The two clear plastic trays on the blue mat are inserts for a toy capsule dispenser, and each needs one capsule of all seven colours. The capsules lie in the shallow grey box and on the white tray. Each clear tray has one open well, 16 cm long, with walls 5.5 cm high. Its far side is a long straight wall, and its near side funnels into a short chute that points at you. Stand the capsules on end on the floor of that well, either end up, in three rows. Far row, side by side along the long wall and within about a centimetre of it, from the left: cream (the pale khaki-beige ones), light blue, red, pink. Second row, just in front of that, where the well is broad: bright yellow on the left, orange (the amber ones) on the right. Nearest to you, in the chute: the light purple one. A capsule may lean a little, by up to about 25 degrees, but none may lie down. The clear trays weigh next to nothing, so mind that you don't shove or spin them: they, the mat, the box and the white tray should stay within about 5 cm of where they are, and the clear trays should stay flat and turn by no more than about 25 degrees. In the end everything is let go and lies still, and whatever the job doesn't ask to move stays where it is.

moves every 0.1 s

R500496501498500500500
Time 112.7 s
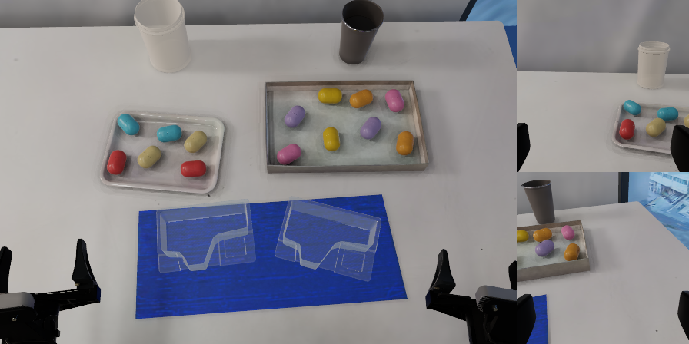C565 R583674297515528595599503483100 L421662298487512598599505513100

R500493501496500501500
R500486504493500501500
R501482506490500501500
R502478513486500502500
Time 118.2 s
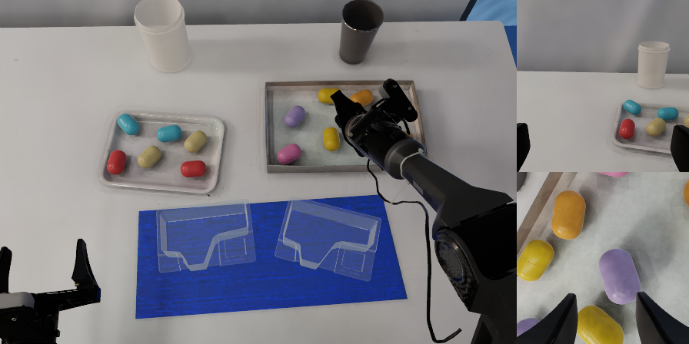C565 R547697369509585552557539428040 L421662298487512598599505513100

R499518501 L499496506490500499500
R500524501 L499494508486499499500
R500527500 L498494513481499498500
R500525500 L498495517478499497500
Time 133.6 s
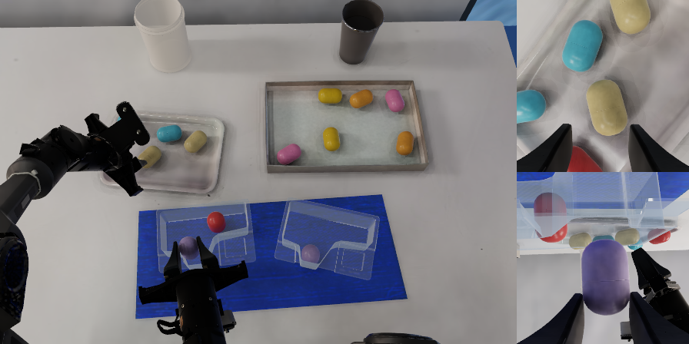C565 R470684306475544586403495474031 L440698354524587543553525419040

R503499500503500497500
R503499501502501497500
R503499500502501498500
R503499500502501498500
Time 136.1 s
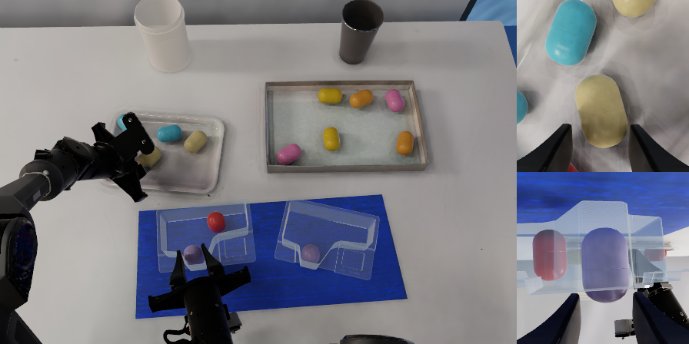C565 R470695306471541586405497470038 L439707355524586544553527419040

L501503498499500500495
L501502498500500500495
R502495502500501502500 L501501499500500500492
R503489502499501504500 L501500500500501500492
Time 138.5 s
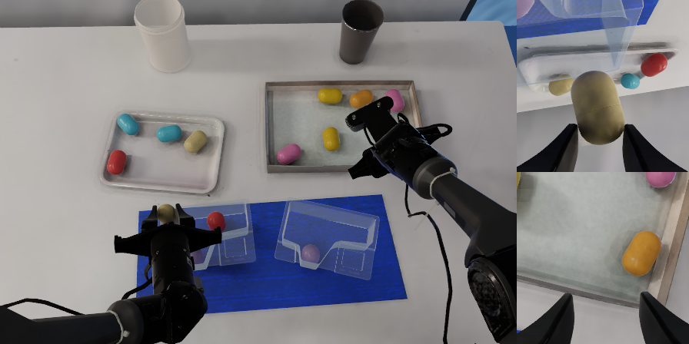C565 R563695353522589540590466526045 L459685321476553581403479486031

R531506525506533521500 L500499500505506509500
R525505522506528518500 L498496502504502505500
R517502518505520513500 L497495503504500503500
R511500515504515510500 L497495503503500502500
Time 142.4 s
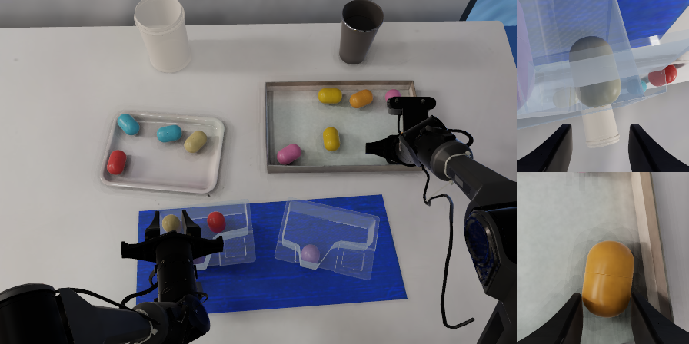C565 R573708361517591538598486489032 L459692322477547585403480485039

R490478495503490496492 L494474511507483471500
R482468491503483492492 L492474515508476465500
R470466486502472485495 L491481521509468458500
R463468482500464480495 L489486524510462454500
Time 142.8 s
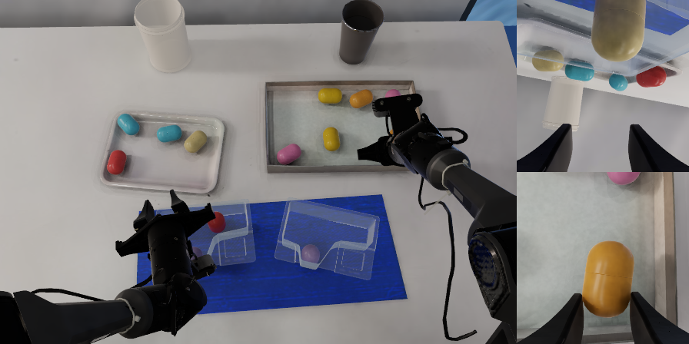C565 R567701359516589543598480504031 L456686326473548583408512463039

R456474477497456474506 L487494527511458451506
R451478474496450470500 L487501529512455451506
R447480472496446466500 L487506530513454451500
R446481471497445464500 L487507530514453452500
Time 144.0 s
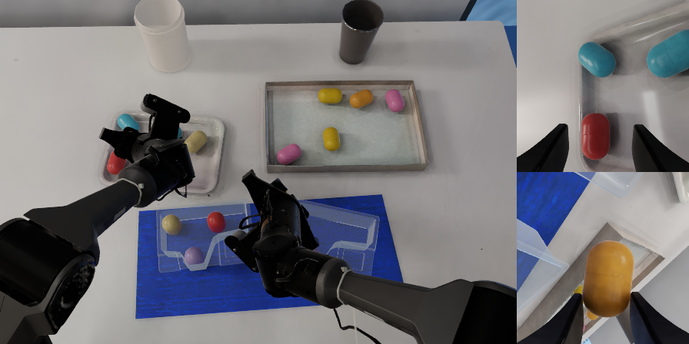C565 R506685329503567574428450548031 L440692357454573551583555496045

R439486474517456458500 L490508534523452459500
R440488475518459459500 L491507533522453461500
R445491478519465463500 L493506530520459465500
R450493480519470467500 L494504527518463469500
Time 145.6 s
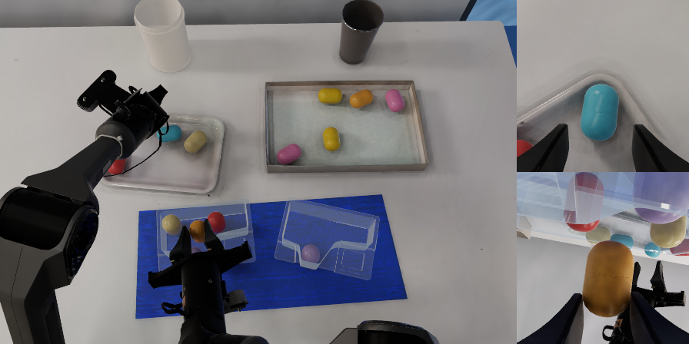C565 R473685314483542589405517474031 L433698373464582545564487576045

R500498501 L501498502
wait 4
R501503501500500501500
R502506502500500502500
R502513502
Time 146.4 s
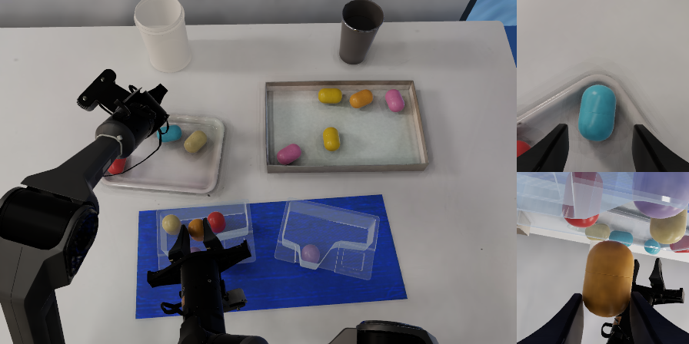C565 R473684314482541590405516474031 L433698374465582545564486576045

R503520502
R503525501 L500505501
R503527501 L499511501501501500500
R503525501 L499518501
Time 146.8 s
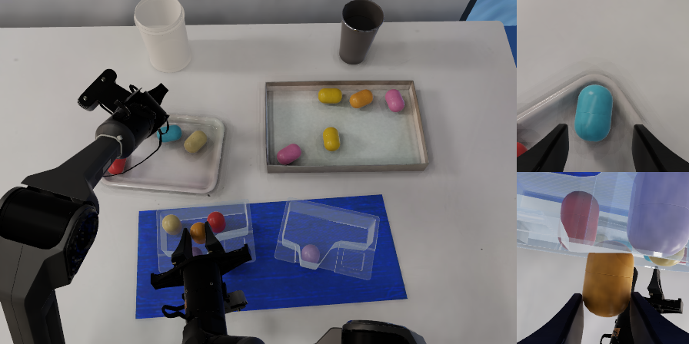C565 R473691314482540590405516474031 L434699374466582546564484575045

R503522500 L498524500
R503517500 L497525499
R502512499 L497523498
R502509499 L499518497
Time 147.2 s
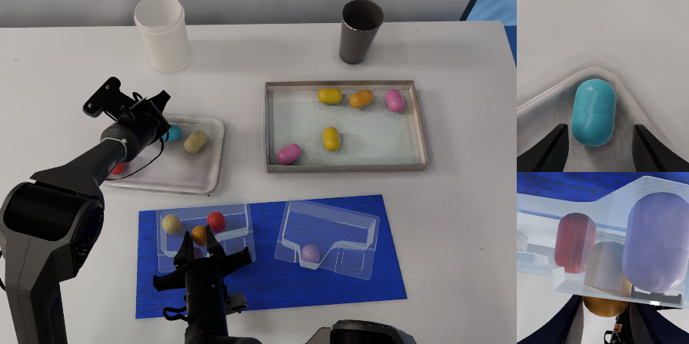C565 R473695314483540590405516474031 L434705375466581547565484575045

R503507499 L500514497499501502500
R502505499 L500510497
R502505499 L500507497
R503505499498500501514 L499506496
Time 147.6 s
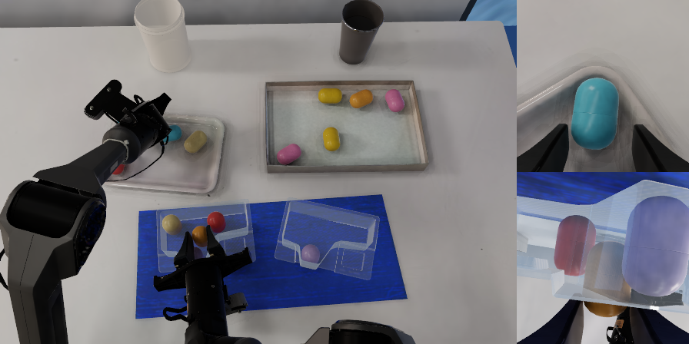C565 R473695314483540590405516474034 L433706375466581547565484574045

R502504499498500501508 L499505496
R502504499 L500505496
R501502500 L500505496
R503495502499501502500 L499504497499500501495
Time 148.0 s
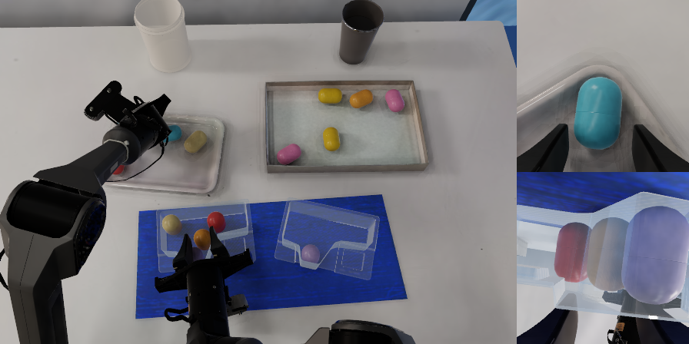C565 R473696314482541589405515474040 L433707375465581547565485574044

R504488503500501504500 L500503498499500500495
R515483512496508509500 L501502499499500500492
R526479520493515514500 L501501499500500500492
R541482531489525520500 L502495499500501500492
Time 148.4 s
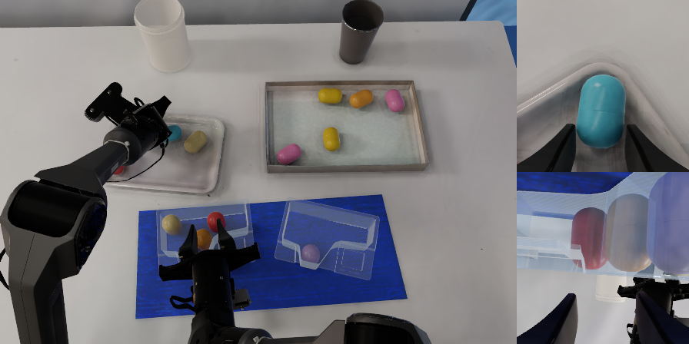C565 R478692318486544589402505482040 L433708374465581546565486574033

R553488537485532524500 L503488498501502501492
R564493543483540531500 L510480494500510505492
R570495546483545535500 L517473490499518509492
R572499547485548537500 L527468486496529515495
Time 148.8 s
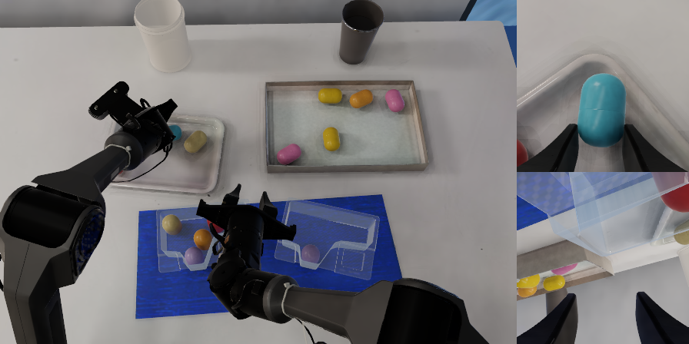C565 R499690333509558581407475528040 L437703372467580549575490566031

R571502546487550538500 L532468483494536520495
R566503546490550539500 L540472479491545526506
R563503546493551540500 L543477475490550531500
R561503547496551540500 L545481472489553536500
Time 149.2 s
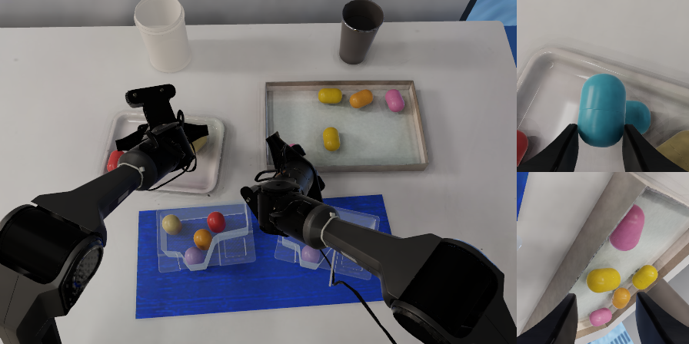C565 R523692349525574563454452575040 L452696365473578557596519520031

R560503547499552540500 L546483471490554538500
R560504548501551539500 L546483471491554539500
R560507548503551539500 L546483472493554539500
R559507549506549539500 L546483472495554540500
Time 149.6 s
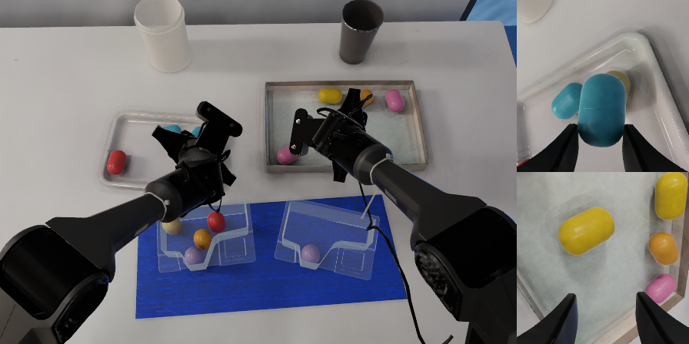C565 R546694365526584547524447581040 L469692355481574564572555458031

R558506550508549538500 L546482471497554540500
R552504547509543534500 L547482471499554541500
R547503544509539531500 L547482471501553541500
R538501537509531526500 L547482472503552542500
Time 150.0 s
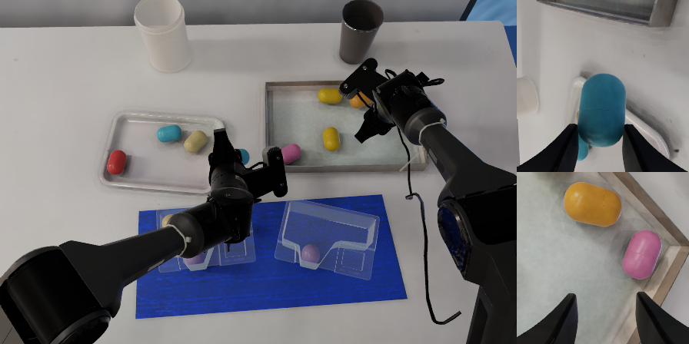C565 R565697378518589542575460552040 L487688345492570571505571430031

R531500533509526522500 L548481472505552542500
R521499526508519516500 L548481471508551543500
R514497522507514512500 L549480472510550543500
R506496515505508508500 L549481473513548541500
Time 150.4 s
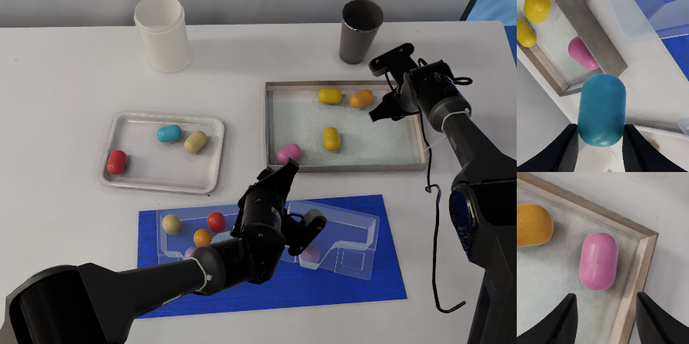C565 R573699385514589543590470532040 L504685334506565576435560454031

R501495511504504505500 L548482475514545540500
R499494508504502503500 L543489478514539536500
R498494507503501503500 L538494481513534533500
R498494507503501503500 L530499486511526528500
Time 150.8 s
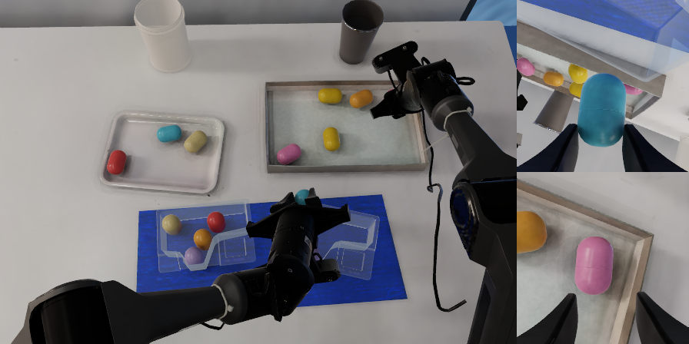C565 R574699386513589544591471530040 L518683327517560578406534494031

R498494507503501502500 L525501489510521524500
R499495506503500501500 L517500494508515518500
R499497504 L512499496507510513500
R500498502 L506497500505505508500
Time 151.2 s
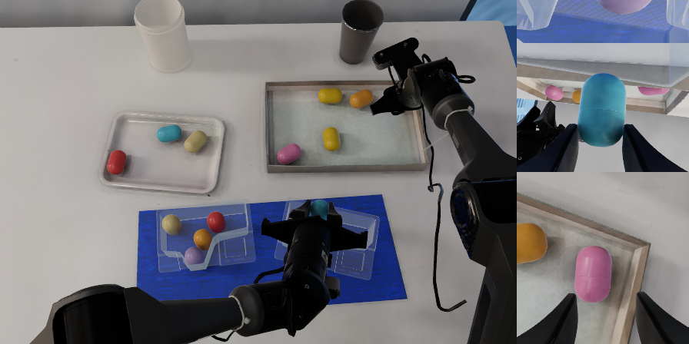C565 R573698387512588546591472529040 L526685323522558578402512518031

L502495502504502504500
L500494503503500502500
L499494504
L499495504
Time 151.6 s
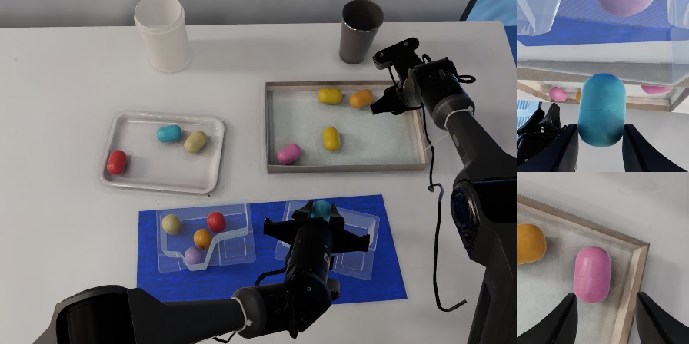C565 R573698387512588546592472529040 L526685322522558579402510520031

L499495504
L499496503
L499497502
hold
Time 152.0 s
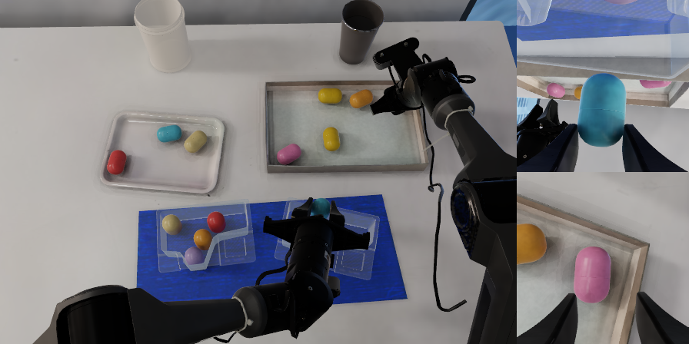C565 R573698387512588546592472529040 L526684323521557580402509519031

hold
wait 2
L499504501
L498508502499499501500
L498517502
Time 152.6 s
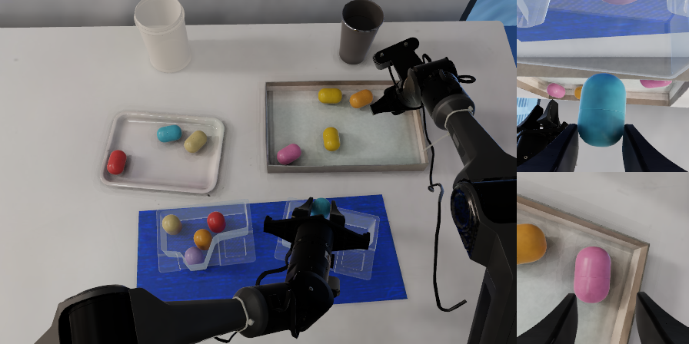C565 R573698387512588546592472529040 L526685323520557580402508520031

L498525502
R499506500 L498530501
R498512501 L498533500
R498519500499499501500 L498531500
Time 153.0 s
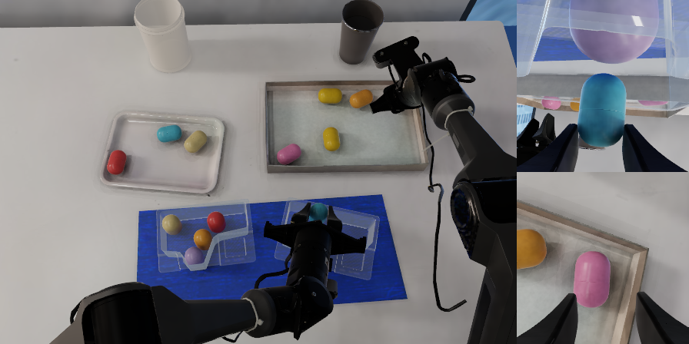C565 R573698388512587548592472529040 L526693324519556581402506519031

R497527498 L499528499
R498530496 L500521499
R499528496 L499515499
R499521497 L498510499
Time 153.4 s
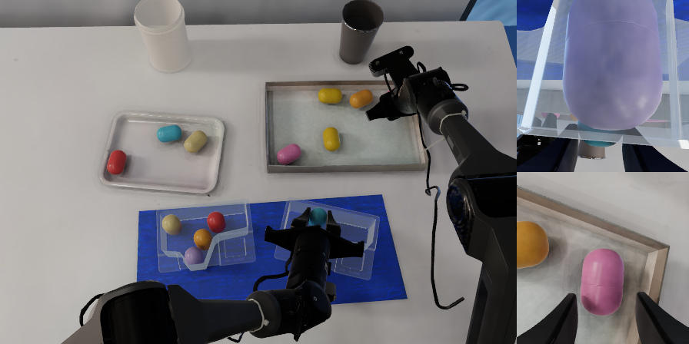C565 R572705388510588547592473530040 L526698324519556581402507519031

R500516497 L498508499
R500512497 L498507499
R500509497 L497507498
R500508497 L497506498498500500514
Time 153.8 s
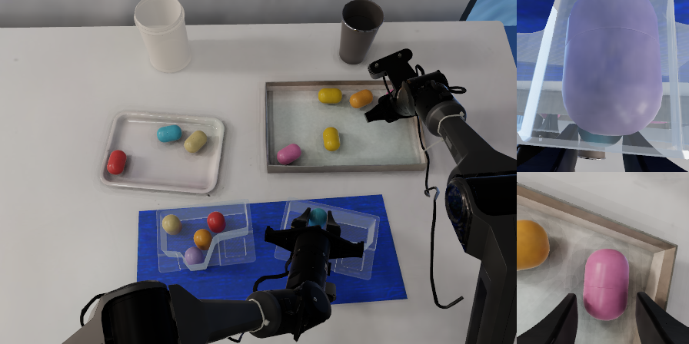C565 R572707388510588547592474529040 L526698324519556581402507519031

R501508496 L497506499498500500508
R501508496 L498504499
R501507497 L499503499
R500506497498500499495 L499496500500500499500
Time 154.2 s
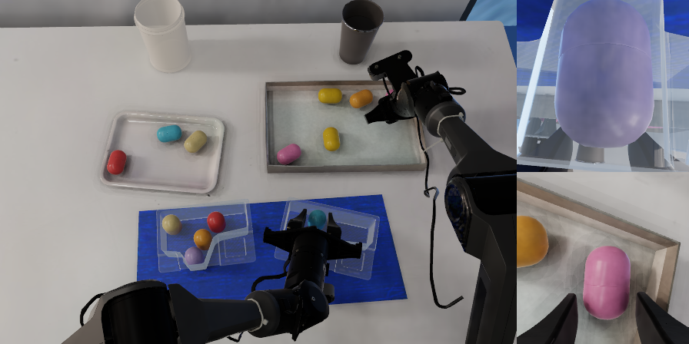C565 R572707388510588547592473530040 L526699324519557580402507519039

R500504498499500499495 L499490500500499498500
R499502498499500499492 L491479505498494495500
R499501499500500500492 L483469510497489492500
R498495498500499499492 L467470519490478489500
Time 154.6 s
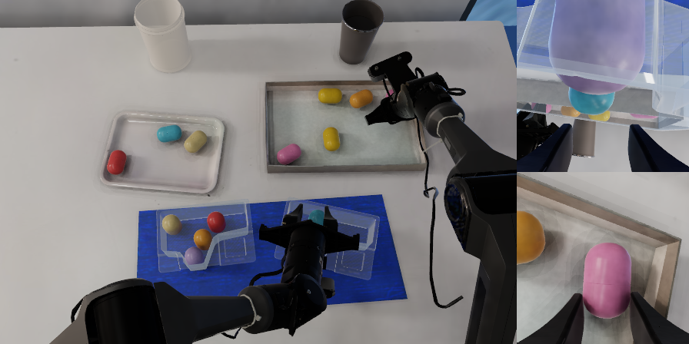C565 R573708388511588546592473529031 L522694326517558579402513511039

R497490498501498499492 L455476525485470488500
R490480491501493495495 L444485532478461485500
R482470486501487491495 L438491535473456483500
R469465478500477484506 L435498535469454480507
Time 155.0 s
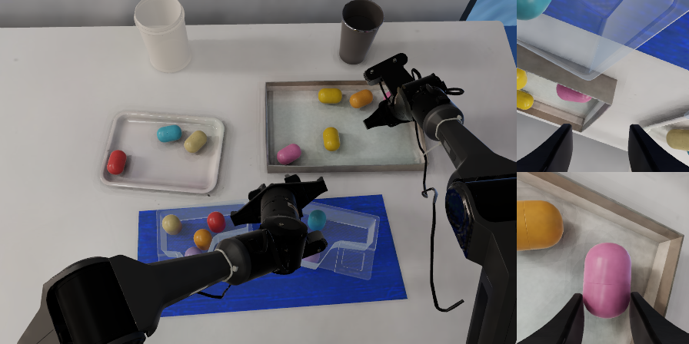C565 R570704384513588547587468537031 L504691337496575566411527464040

R459466472498469478500 L435502533468455477507
R450471464496461471500 L437505532468457472500
R445475458494456466500 L440506532469458468500
R443477455495453463500 L443507532471460464500
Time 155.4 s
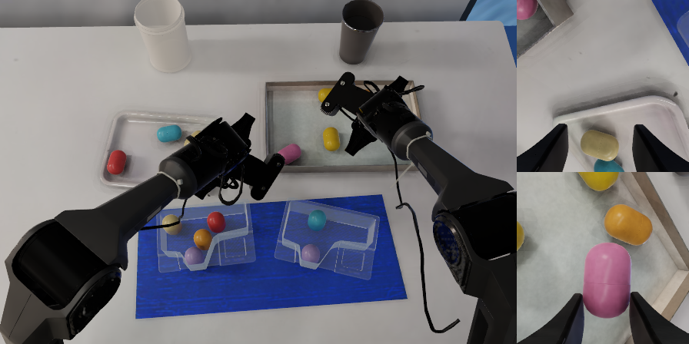C565 R553696372518585549550449570031 L481692350496594534452528417045

R442478455496452462500 L445509532473461461500
R443479456498451461500 L450508532478465458500
R444480457500451461500 L454506532482467458500
R445480457503452461500 L461503530488472460500
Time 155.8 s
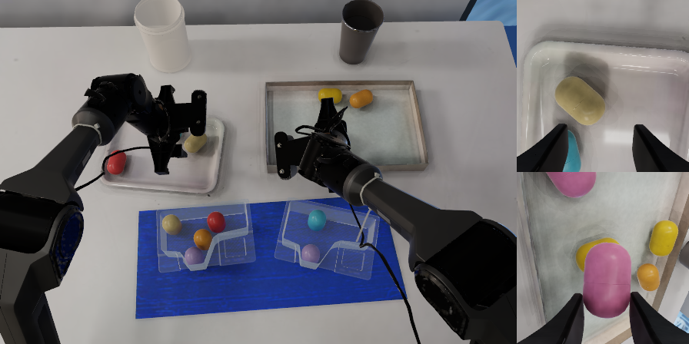C565 R532691357521578559481444581031 L460697361528595516504515401045

R444480458505452461500 L467500528492476463500
R445479458508453461500 L474498523496481469500
R444478458510453461500 L480496521498484473500
R445478459512456462500 L488495516500489479500
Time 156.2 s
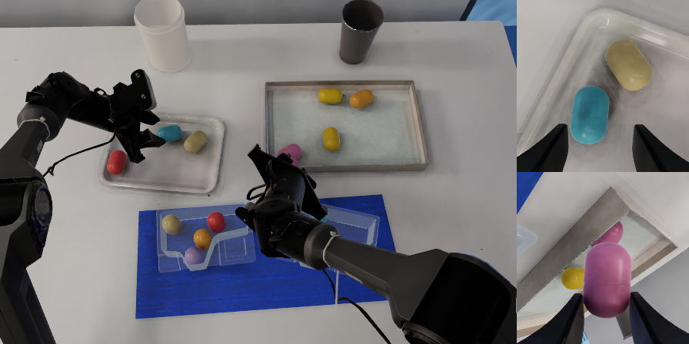C565 R515688344515567573428457554031 L449699367550584520531504405045

R447478461514458464500 L494494512501492484500
R453482466515464468500 L500493507501496490500
R458486469515468471500 L504494503501499494500
R466494476513475475500 L506495501500501496500
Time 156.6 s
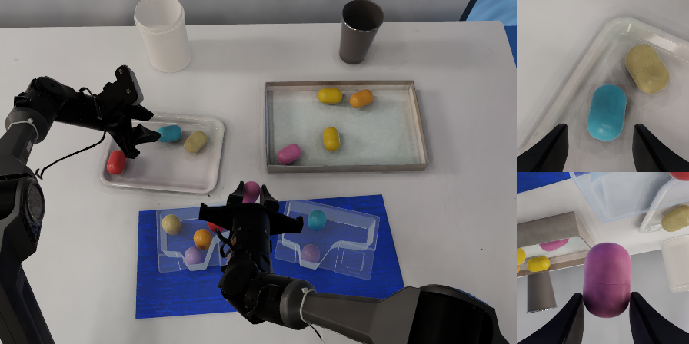C565 R495683329497551586401487505031 L446699370557578525538501408045

R473502480511480477500 L506495500500502497500
R482504486509486482500 L505495500500501497500
R488503490507490487500 L505494501501501497500
R495500496505495492500 L504495501
